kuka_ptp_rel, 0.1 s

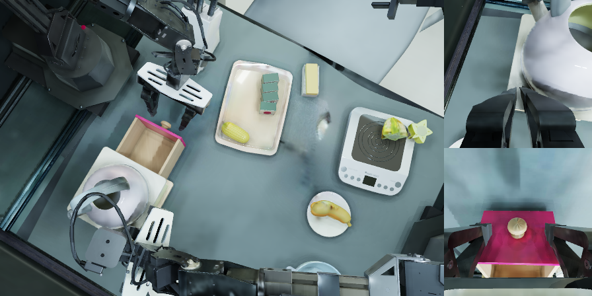R joints 17 -4 45 -29 62 -56, 26 -222 68, 45 -2 -89, -1 100 -3, 61. L joints 27 43 -32 -19 37 26, 274 -159 121, 12 -69 -71, -98 -18 2, 3. Camera 135 -18 766, -16 -9 -98, -48 87 -1

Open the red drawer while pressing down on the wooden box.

R: PTP_REL {A1 1.07, A2 2.39, A3 -4.64, A4 1.36, A5 2.64, A6 -3.03}
R: GRIP(62.0)
L: PTP_REL {A1 0.03, A2 -0.71, A3 0.13, A4 0.20, A5 -0.04, A6 -0.30}
